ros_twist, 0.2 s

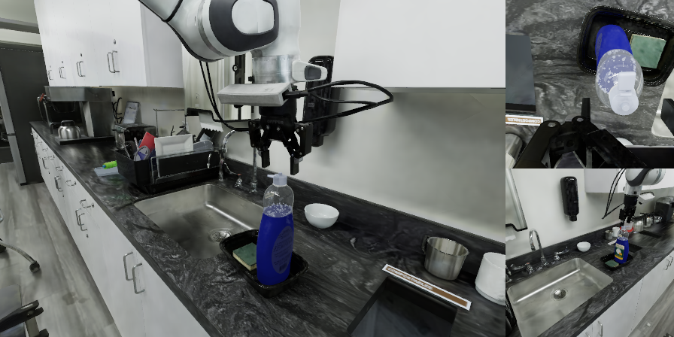R 635 -147 289, 14 -1 -99, -7 100 -2, 70. Camera 231 -472 437, 68 68 -28, 72 -70 3

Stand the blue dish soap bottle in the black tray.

twist: {linear: {x: -0.092, y: 0.018, z: 0.133}, angular: {x: 0.00, y: 0.00, z: 0.00}}
gripper: {position: 0.088}
